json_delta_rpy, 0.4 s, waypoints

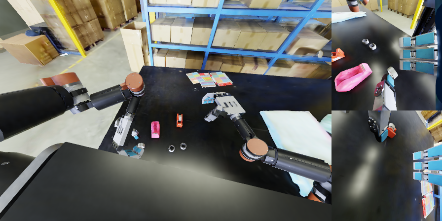R 573 -152 121, 5 18 -98, -98 19 -2, 99, tips -100 -46 146, -136 -163 144, -109 -182 141, -80 -198 138. L 320 221 70, 17 -64 -75, -97 -23 -2, 31, tips -100 66 135, -95 109 132, -69 125 130, -40 135 122. Base. Head 12 52. Camera 129 13 650, 61 14 -78, 21 -98 -1

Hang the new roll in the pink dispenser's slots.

{"right": {"position": {"x": -0.1, "y": 0.0, "z": -0.1}, "grip": 0.71, "thumb": {"thumb_x": 0.2, "thumb_y": -0.3, "thumb_z": -0.1}, "index": {"index_x": 0.4, "index_y": 0.5, "index_z": 0.1}, "middle": {"middle_x": 0.5, "middle_y": 0.7, "middle_z": 0.1}, "ring": {"ring_x": 0.3, "ring_y": 0.5, "ring_z": 0.1}}, "left": {"position": {"x": -0.6, "y": -1.3, "z": -6.2}, "rotation": {"roll": 0.0, "pitch": -0.6, "yaw": -1.4}, "grip": 0.22, "thumb": {"thumb_x": 0.0, "thumb_y": 0.1, "thumb_z": 0.0}, "index": {"index_x": -0.1, "index_y": 0.1, "index_z": 0.1}, "middle": {"middle_x": 0.0, "middle_y": 0.1, "middle_z": 0.0}}, "base": {"forward": 0.0, "left": 0.0, "turn_left": -0.1}}
